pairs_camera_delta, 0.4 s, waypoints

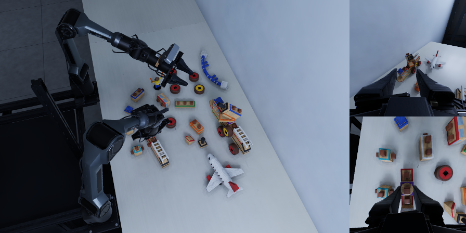R -105 74 1232, -13 35 93, 87 -41 28, 30. L 48 -151 1127, 87 49 9, -43 83 -35, 48. Camera 1129, 0 -56 -83

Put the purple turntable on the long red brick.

R: position x=+2 y=-4 z=-3 rotation rx=+1.5 ry=+1.0 rz=+0.5 grip=-11 | L: position x=+0 y=+0 z=+0 grip=+1
